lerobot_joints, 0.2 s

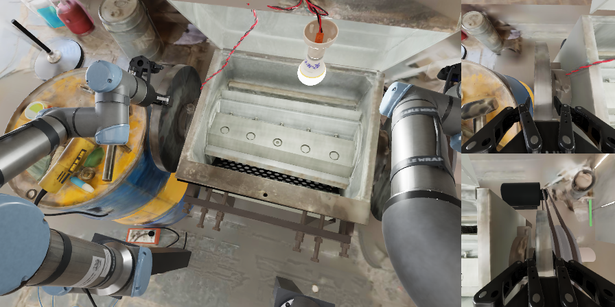R joints -100 -119 -92 -52 92 -10, 643 -545 85, 14 0 -99, 0 -100 0, 34. L joints -77 -98 -125 -29 86 12, 545 273 96, 32 0 -95, 0 -100 0, 57. Camera 173 -168 891, 29 19 -94, 25 -96 -12
{"right_j1.pos": -99.8, "right_j2.pos": -118.6, "right_j3.pos": -92.3, "right_j4.pos": -51.6, "right_j5.pos": 91.5, "right_j6.pos": -10.0, "right_grip.pos": 39, "left_j1.pos": -77.0, "left_j2.pos": -98.0, "left_j3.pos": -124.9, "left_j4.pos": -29.0, "left_j5.pos": 85.8, "left_j6.pos": 12.0, "left_grip.pos": 65}

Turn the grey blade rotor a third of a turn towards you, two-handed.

{"right_j1.pos": -99.8, "right_j2.pos": -118.6, "right_j3.pos": -92.3, "right_j4.pos": -51.7, "right_j5.pos": 91.5, "right_j6.pos": -10.0, "right_grip.pos": 0, "left_j1.pos": -77.1, "left_j2.pos": -98.1, "left_j3.pos": -124.4, "left_j4.pos": -29.7, "left_j5.pos": 85.9, "left_j6.pos": 11.9, "left_grip.pos": 66}
